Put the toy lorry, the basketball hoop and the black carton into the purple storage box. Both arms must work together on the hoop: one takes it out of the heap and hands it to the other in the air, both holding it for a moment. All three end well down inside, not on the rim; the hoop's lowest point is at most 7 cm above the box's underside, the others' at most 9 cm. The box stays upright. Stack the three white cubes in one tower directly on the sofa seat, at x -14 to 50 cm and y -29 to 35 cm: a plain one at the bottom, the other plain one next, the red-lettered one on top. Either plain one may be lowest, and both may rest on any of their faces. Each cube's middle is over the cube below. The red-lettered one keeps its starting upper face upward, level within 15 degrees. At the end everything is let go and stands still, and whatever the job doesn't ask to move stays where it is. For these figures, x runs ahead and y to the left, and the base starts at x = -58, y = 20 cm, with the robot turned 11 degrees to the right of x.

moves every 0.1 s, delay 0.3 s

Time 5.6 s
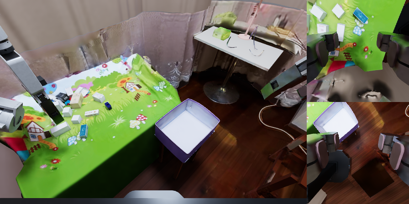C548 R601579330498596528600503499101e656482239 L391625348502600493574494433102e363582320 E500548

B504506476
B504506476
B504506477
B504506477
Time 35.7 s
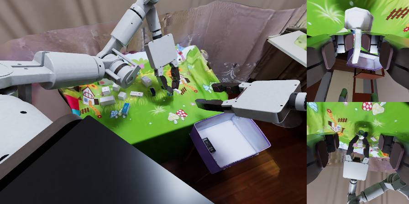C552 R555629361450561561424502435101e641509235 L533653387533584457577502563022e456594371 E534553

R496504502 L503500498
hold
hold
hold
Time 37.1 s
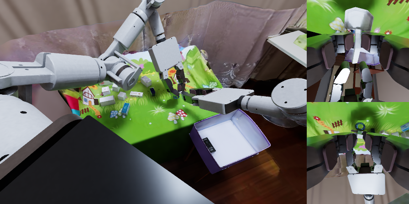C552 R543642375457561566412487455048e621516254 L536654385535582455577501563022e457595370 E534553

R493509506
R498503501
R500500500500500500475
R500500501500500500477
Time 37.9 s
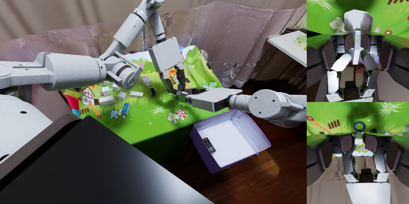C552 R540648380457561566412486455020e615521259 L536654385535582455578501563022e458595370 E534553

hold
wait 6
L499499500500500500530
L499499501500500500530
L496494505500500500531
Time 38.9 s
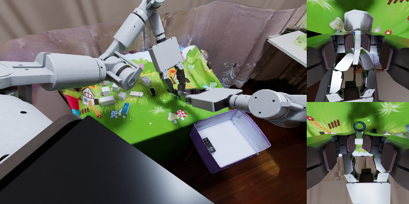C552 R540648380457561566412486455021e615521259 L536654385535582455578501563022e458595370 E534553

L493489509500500500520
L490481514500500500507
L487475516
L488475515
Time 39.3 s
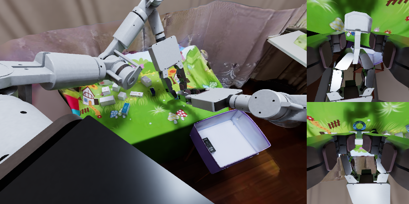C552 R540648380457561566412486455021e615521259 L535652387536582455577501563073e457592372 E534553

L490478513
L495488508
L498496503
hold
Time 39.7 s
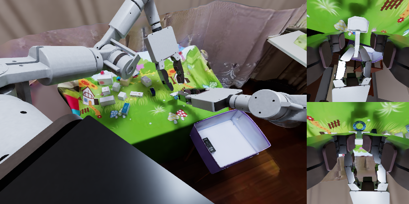C552 R540648380457561566412486455021e615521259 L530642393536582455577501563071e455585375 E534553

hold
hold
hold
hold
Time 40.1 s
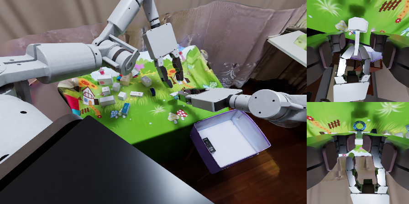C552 R540648380457561566412486455021e615521259 L530641394536582455577501563074e455582376 E534553

hold
hold
hold
hold
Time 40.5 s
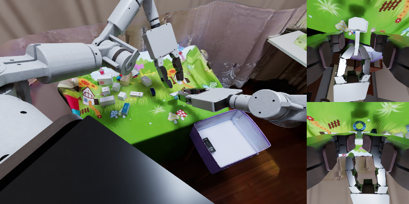C552 R540648380457561566412486455021e615521259 L530641394536582455577501563073e455582376 E534553

hold
hold
hold
hold
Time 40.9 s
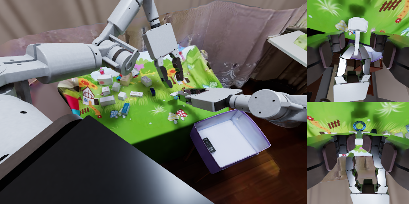C552 R540648380457561566412486455021e615521259 L530641394536582455577501563071e455582376 E534553

hold
hold
hold
hold
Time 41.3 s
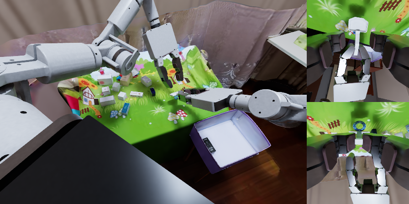C552 R540648380457561566412486455021e615521259 L530641394536582455577501563073e455582376 E534553

hold
hold
hold
hold
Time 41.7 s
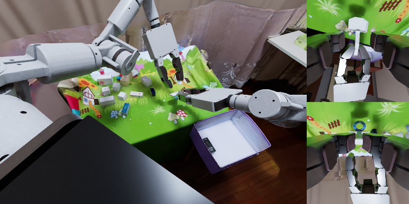C552 R540648380457561566412486455021e615521259 L530641394536582455577501563073e455582376 E534553

hold
hold
hold
hold
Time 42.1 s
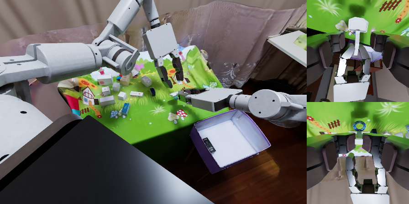C552 R540648380457561566412486455021e615521259 L530641394536582455577501563072e455582376 E534553

hold
hold
hold
hold
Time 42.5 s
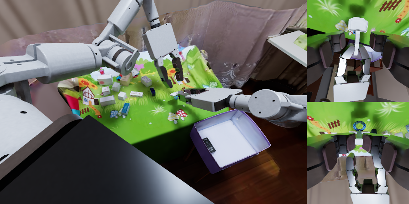C552 R540648380457561566412486455021e615521259 L530641394536582455577501563073e455582376 E534553

hold
hold
hold
hold
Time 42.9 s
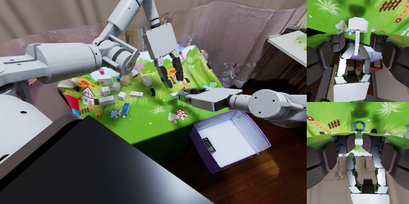C552 R540648380457561566412486455021e615521259 L530641394536582455577501563074e455582376 E534553

hold
hold
hold
hold
